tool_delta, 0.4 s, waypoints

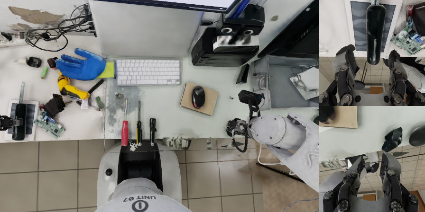R 364 640 -7, 2 100 8, 97 0 -24, 35. L -473 693 5, 0 100 5, 100 0 3, 62. Camera 757, 12 99 10, 99 -12 0

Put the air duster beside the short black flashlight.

R500500500500500500501 L497505552500500504490
